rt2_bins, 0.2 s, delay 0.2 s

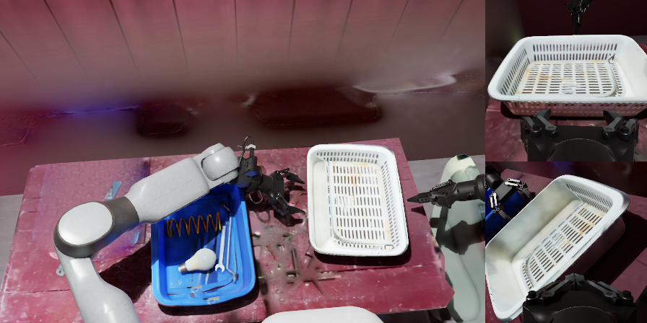R 440 -436 86, 18 70 -69, 65 -61 -46, 0. L 482 -145 70, -11 -81 -58, -99 14 -1, 89. Camera 66 37 1094, 47 -2 -88, -8 -100 -2

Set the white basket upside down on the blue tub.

0 129 134 122 128 130 131 254 127 122 122 128 128 128 1
